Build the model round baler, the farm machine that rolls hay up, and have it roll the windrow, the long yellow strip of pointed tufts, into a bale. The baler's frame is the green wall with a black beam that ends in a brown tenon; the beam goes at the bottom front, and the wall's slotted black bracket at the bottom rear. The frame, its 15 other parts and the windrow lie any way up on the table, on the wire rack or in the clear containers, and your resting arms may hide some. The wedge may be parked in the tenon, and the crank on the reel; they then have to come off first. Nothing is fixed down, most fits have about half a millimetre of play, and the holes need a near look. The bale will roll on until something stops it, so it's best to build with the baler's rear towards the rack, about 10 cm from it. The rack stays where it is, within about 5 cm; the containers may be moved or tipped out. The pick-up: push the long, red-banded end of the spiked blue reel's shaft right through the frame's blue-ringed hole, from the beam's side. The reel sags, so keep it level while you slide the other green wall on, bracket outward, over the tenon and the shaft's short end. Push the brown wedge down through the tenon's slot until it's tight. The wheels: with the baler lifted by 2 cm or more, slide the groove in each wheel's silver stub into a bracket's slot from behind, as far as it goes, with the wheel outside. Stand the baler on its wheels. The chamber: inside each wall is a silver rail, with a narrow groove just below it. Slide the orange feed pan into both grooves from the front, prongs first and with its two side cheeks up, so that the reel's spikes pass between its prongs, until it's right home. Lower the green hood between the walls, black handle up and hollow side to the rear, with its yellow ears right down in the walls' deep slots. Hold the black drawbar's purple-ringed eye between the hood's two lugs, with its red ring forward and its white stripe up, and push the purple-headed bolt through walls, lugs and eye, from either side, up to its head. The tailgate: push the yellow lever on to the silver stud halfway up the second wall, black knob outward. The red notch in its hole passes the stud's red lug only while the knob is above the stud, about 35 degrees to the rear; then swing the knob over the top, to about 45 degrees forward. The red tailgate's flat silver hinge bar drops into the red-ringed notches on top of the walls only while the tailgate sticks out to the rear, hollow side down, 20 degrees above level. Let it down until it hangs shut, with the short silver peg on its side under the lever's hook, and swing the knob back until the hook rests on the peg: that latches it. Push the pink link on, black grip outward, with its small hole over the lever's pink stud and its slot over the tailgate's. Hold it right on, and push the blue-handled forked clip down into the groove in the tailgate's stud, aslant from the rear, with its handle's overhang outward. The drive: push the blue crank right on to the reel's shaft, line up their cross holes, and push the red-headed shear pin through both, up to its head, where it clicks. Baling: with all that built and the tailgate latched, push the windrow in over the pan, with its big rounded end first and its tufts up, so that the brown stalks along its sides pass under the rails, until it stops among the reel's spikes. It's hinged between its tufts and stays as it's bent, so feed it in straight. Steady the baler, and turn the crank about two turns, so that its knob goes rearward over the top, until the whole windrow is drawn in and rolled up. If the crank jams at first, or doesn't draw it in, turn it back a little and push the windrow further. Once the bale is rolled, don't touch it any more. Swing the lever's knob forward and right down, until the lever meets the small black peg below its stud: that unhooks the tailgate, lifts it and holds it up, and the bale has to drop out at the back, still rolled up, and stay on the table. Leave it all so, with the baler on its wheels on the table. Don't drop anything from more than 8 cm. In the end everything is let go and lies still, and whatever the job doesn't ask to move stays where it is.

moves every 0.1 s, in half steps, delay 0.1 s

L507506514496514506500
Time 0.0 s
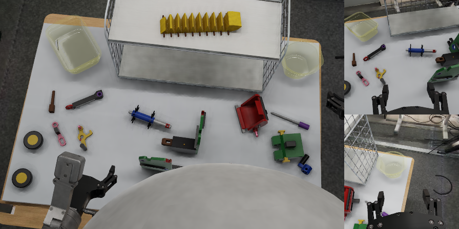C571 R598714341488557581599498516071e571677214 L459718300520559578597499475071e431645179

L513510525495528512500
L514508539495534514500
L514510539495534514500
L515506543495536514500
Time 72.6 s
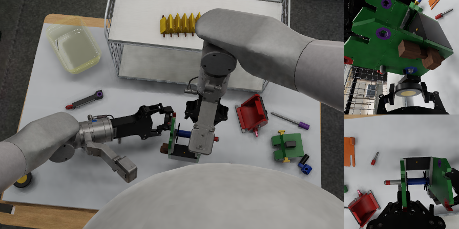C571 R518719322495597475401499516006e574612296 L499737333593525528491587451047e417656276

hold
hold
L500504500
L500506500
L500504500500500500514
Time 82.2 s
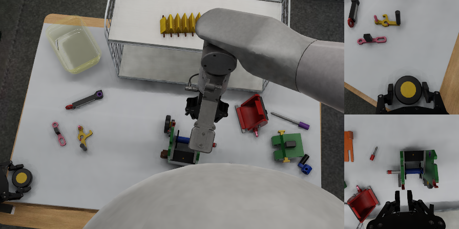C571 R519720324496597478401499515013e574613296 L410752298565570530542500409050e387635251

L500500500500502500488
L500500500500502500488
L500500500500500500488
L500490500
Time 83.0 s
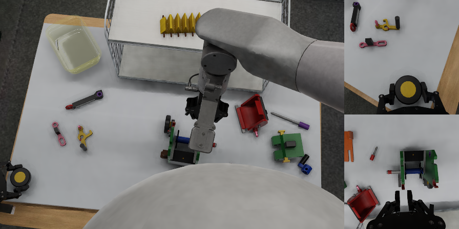C571 R519720324496597478401499515013e574613296 L410746298565570529542500409047e385630250

L498486502
hold
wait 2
R516500497 L530500496496500506490
R532500496 L560502493493500512490
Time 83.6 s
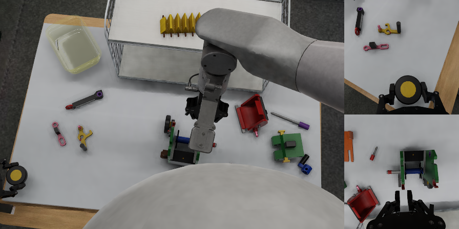C571 R519720324496597478401499515013e575613296 L410743298564571529542500409048e383625249

R534500498 L556496495496500508490
R540500498 L554494493496500508490
R550500495 L561498488493500512490
R562500496 L576494490495500510490
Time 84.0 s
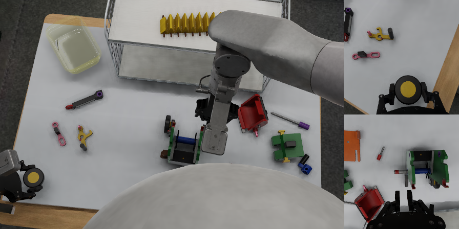C571 R525720323496597478401499515013e580611295 L421744296557578526542500409048e382620248

R558500497 L576492492495500510490
R556500497 L576494492495500510490
R554500495 L576492494495500510490
R546500495 L578492491495500510490
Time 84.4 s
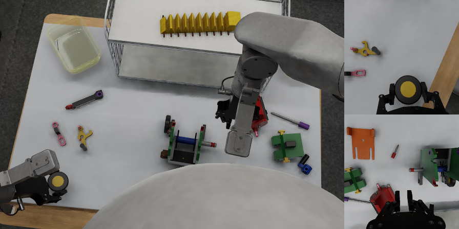C571 R536720322496597478401499515013e587610293 L436743294549584523543499410048e381619248

R536500496 L580492493497502510490
R532500498 L580494491495502510490
R520500499 L580494491495500510490
R508500500e512508493 L580492493494500508490
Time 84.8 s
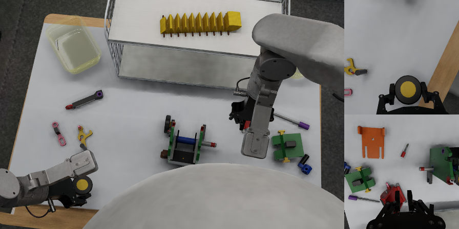C571 R543720322496597478401499515013e592609291 L450743292541589519543500410048e382622250

Re508508496 L580492491494500508490e517550511
L550494497e510534503
L553498489496500504490
L557502489495500512490
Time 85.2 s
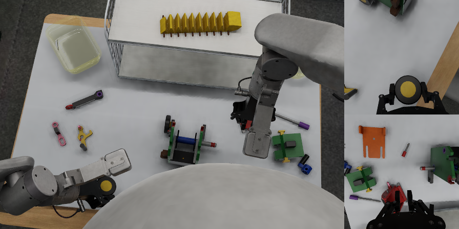C571 R543720322496597478401499515013e593609291 L462742291535592517544500410048e385630253

L584494489495502510490
L552494497
L552496497496500506490
L558502495493500514490
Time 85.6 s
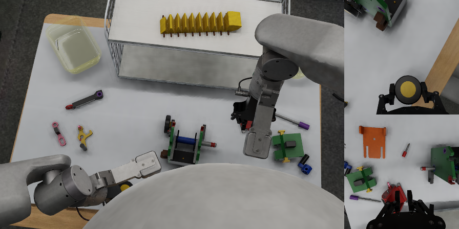C571 R543720322496597478401499515013e593610290 L473742289528595513544500410048e391640257

L584500491493502512490
L550500497496500506490
L550506493494500508490
L550512491493498518490
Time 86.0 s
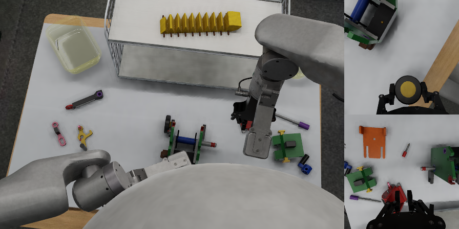C571 R543720322496597478401499515013e593610290 L484742288519598510544500410048e401651261

L570508490491500515490
L544508493492500508490
L525514509497500512490
L518522497493500516490
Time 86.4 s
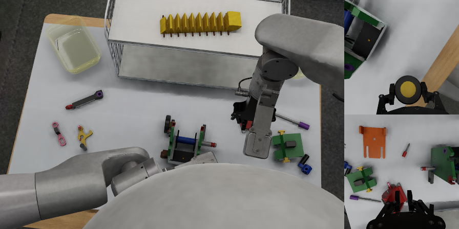C571 R543720322496597478401499515013e593610290 L494744286509599504545499411048e414659268

L522520501495502516490e557500555
L512512503497500512490e538494542
L506512508
L500516504
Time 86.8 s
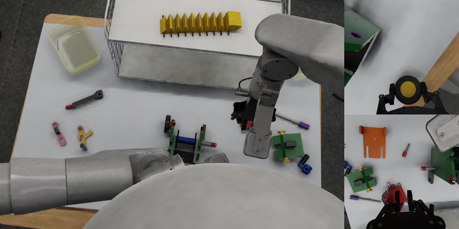C571 R543720322496597478401499515013e593610290 L497747286500600500545500411048e423659277

L500516500e505482526
L500514498e506476532
L498510506
L498510502
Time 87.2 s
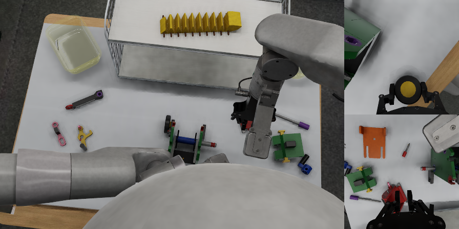C571 R543720322496597478401499515013e593610290 L497750286500600500545500411048e424657281

L500512500e507482524
L500508500e507482524
L498502504
hold
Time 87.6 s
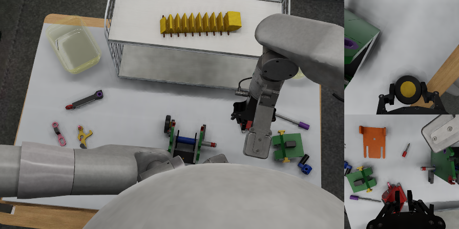C571 R543720322496597478401499515013e593610290 L497752286500600500545500411048e425655283

hold
hold
L500502500500500500514
L500502500500500500508
L500500500500500500505
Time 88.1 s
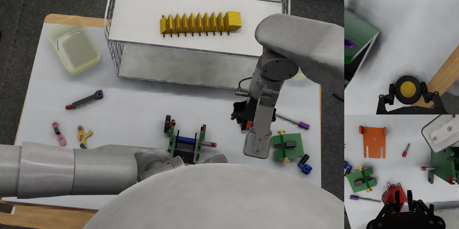C571 R543720322496597478401499515013e593610290 L497752286499600500545500411052e425655284

hold
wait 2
L500490500
L500480500
L500472502e497474524
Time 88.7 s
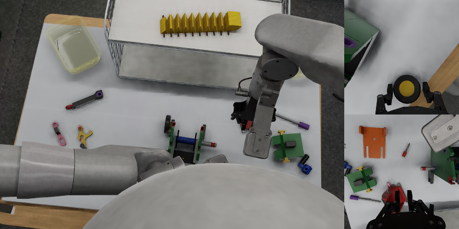C571 R543720322496597478401499515013e593610290 L497751286499600500545500411055e425654284

L500470504e498466532
L498462508
L500458504
L470474506
